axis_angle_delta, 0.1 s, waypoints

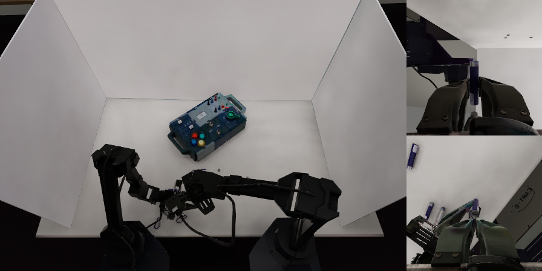R 142 36 170, 1 2 -100, -87 -49 -2, 2. L 142 42 107, -18 -95 -26, 98 -18 -2, 12. Camera -127 5 1078, 51 0 -86, -3 -100 -2

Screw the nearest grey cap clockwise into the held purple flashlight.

right position: -0.1 -0.3 -1.4; rotation: -0.81 0.16 -0.56 1.2; gripper: 0.0
left position: -0.1 0.0 0.0; rotation: 0.24 -0.01 -0.97 0.7; gripper: 0.0
